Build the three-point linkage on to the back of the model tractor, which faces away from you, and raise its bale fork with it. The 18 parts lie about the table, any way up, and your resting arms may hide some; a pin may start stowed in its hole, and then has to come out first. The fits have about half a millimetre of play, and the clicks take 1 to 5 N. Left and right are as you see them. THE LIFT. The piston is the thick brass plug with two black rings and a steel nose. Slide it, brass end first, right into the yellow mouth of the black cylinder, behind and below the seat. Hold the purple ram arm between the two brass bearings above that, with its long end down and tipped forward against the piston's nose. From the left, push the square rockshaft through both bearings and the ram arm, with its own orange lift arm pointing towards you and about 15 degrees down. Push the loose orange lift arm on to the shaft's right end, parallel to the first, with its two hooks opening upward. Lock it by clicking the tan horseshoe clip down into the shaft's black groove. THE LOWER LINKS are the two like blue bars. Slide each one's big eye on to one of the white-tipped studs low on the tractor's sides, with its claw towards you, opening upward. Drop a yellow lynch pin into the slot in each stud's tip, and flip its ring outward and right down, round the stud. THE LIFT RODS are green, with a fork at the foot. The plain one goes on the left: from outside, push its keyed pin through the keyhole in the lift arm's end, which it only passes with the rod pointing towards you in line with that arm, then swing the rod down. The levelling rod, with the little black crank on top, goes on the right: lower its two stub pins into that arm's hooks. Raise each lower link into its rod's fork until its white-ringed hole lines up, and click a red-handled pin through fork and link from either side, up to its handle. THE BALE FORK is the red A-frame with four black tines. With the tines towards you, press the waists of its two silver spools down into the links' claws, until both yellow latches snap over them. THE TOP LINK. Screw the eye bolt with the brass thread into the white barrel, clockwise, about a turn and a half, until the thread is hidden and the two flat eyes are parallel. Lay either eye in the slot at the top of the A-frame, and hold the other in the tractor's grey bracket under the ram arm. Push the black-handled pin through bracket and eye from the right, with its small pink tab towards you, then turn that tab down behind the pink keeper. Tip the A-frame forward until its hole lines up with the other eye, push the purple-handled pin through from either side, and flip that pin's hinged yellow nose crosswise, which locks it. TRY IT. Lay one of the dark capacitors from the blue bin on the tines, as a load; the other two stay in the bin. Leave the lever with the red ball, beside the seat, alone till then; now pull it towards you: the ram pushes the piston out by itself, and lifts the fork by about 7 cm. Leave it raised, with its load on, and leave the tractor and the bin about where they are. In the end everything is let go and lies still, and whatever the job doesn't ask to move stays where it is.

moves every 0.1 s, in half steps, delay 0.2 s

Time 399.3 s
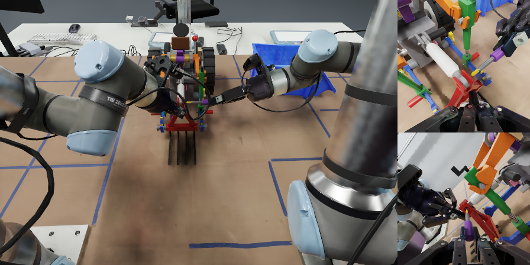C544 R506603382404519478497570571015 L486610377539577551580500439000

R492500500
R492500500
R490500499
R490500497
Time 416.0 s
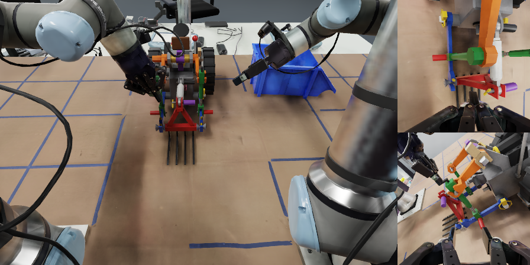C544 R530598405422559480512545588045 L471601382537592510593462500000

R630504691537478438500
R630504691535476438500
R630504691533474436500
R633512683531472436500
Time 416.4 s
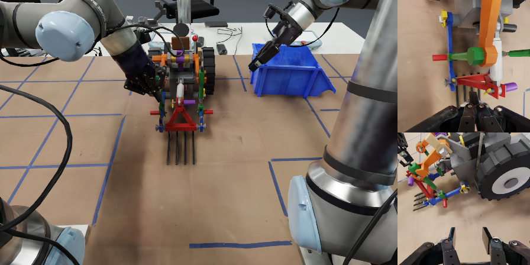C544 R544598425438577485513529595045 L471601382537592510593462500000

R633520677529470435500
R638542661527470435500
R643560648523470435500
R636574623521472441500
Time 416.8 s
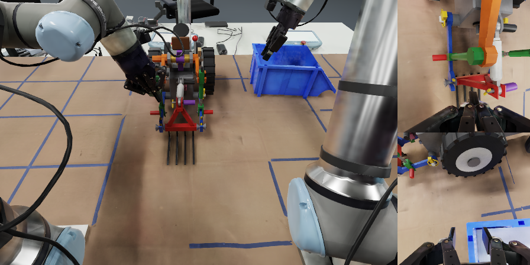C544 R560599447463592491508513599045 L471601382537592510593462500000

R629582605517474445500
R604572579512478455500
R583562558510482464500
R554544537505488476500
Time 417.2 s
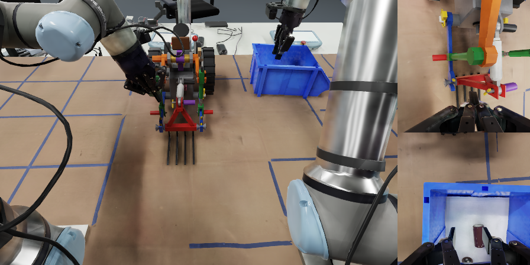C544 R576607463488599497498503600045 L471601382537592510593462500000

R533528522503492486500
R515516513502496492500
R508510506
R502506504
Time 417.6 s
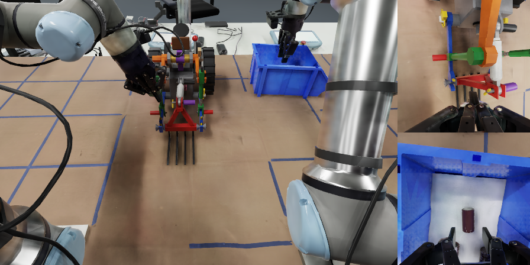C544 R584613468499600500493500600045 L471601382537592510593462500000

R500506502
R498506500
R498506500
hold
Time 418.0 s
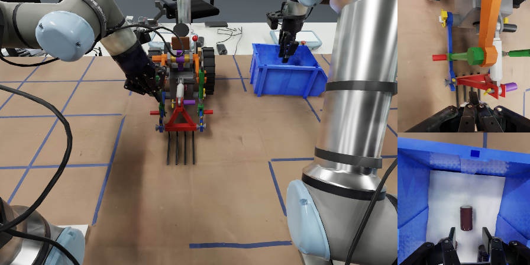C544 R585613469501600501492499600045 L471601382537592510593462500000

hold
hold
hold
hold
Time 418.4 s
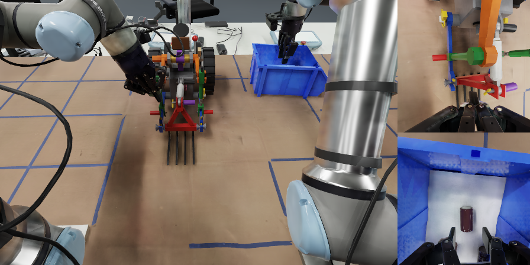C544 R585614469501600500492500600045 L471601382537592510593462500000

R502508500
R502518500
R504540500
R506558500
R508566500
R508570500
R506566500
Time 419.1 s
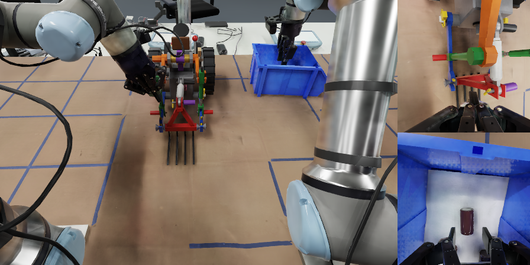C544 R585618469501600500492500600045 L471601382537592510593462500000

R506560502
R504548502
R504538502
R504526500
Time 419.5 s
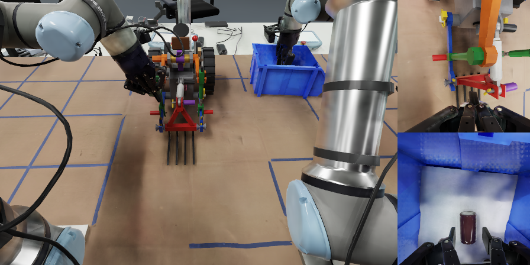C544 R585627469501600500492500600045 L471601382537592510593462500000

R502516500
R502508500500502502460
R502502500500502502460
R502498500500502502460
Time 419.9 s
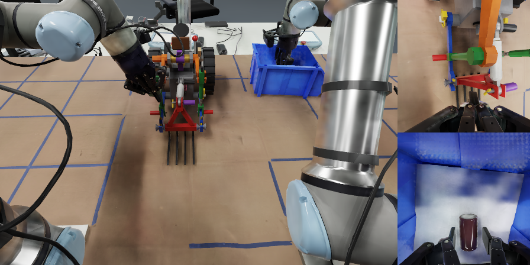C544 R585629469501600500492500600045 L471601382537592510593462500000

hold
R504498500500500500462
R502498500500500500473
R502498500500500500473
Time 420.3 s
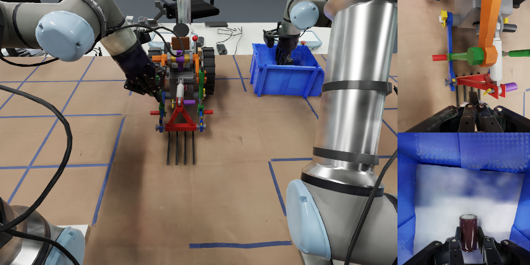C544 R585630469500600500492500600028 L471601382537592510593462500000

R502498500500500500473
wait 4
R500486502 L488498499504508500500
R500476502 L478494497508516498500
R500446502 L450488495520536497500
R500418500 L426482492530552496500
R500386500 L392474490546576496500
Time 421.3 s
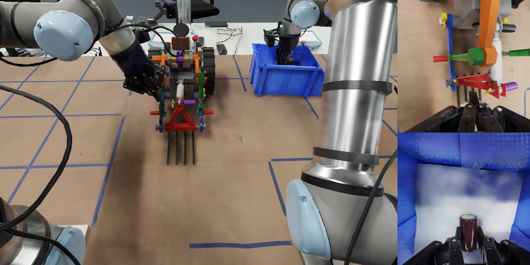C544 R586629469500600500492500600028 L470601382538592510593462497000

R500362500 L366468487560592495500
R494352492500498500490 L349464486570606498500
R489348483500496500490 L337462484578612498500
R468370456500486500490 L343462484578606500500
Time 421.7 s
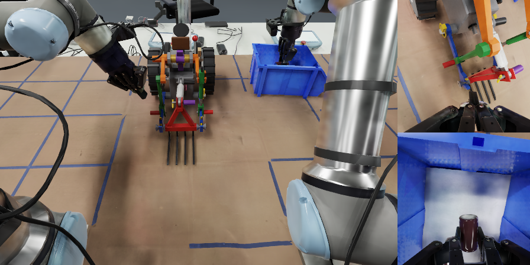C544 R586617469500600500492500600028 L459598381543589514587464465000

R449392433500478500490 L347464484578602500500
R419428396500464500490 L368468487568588502500
R399458367500454500490 L390474488558572501500
R382480342500446500490 L422482492542552500500
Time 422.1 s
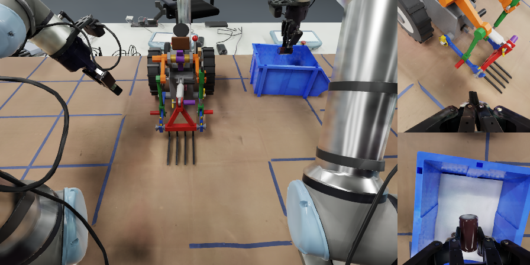C544 R583601465500600500488500599028 L442594380550584519565478427000

R371494329502440500490 L452488494528532499500
R365502321502438500490 L476494497514516501500
R363508317500436500490 L488498497508508500500
R363510315500436500490 L496500498
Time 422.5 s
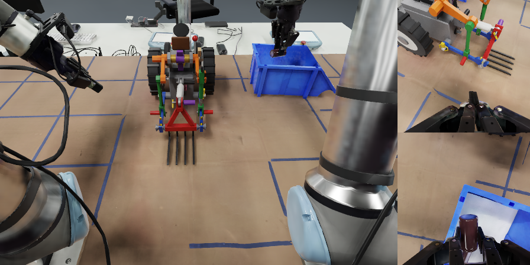C544 R570597447500600500467500594028 L431591379555580523545495411000

R363510315500436500490
R363510313500436500490
R363510313500436500490
R363510313500436500490
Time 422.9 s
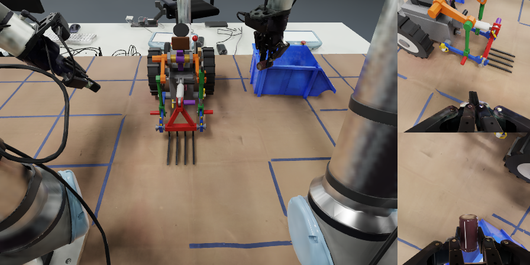C544 R552598423500600500441500581028 L430591379556580524542497409000

R363510313500436500490
R363512315502436500490
R361514317502436500490
R359526328502436500490
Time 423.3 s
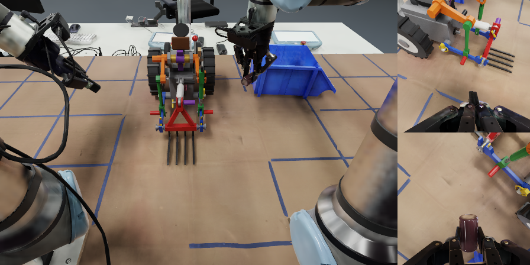C544 R537599403500600500424500565028 L430591379556580524542497409000

R354538338500436500490
R347558356500436500490
R340572372500436500490
R339590394500438500490
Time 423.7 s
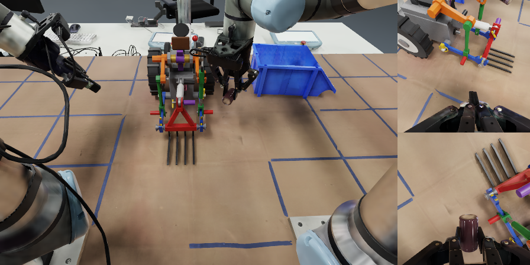C544 R520601383500600501409500542028 L430591379556580523543497410000

R340604412500438498490
R357606437500444498490
R374604457500450498490
R403586479500460500490
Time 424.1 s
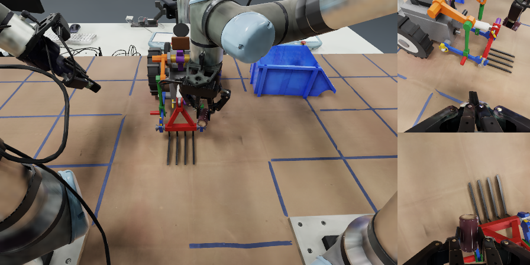C544 R501611370500600501402500517028 L431591379556580523543497410000

R428570492500470500490
R454548498500480500490
R472530499500488500490
R484518499500494500490
